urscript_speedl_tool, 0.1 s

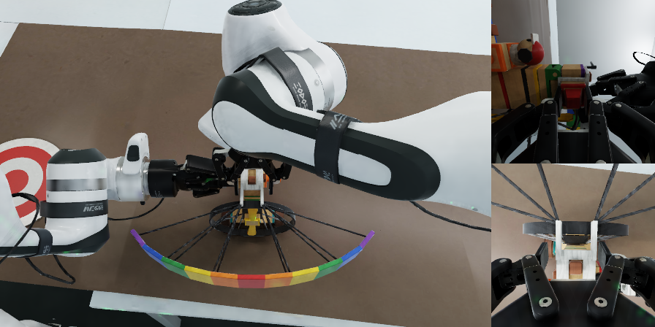R 11 659 319, 2 96 -28, -100 2 0, 60. L -26 675 351, 100 0 2, 0 -100 -1, 31. Camera 859, -1 87 49, 100 1 0

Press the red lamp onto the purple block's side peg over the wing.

speedl(in_tool([0.018, -0.004, -0.134, -0.01, -0.02, 0.03]), a=5) # right
rq_move(79) # right
speedl(in_tool([0.000, 0.000, 0.000, 0.00, 0.00, 0.00]), a=5) # left
rq_move(253) # left
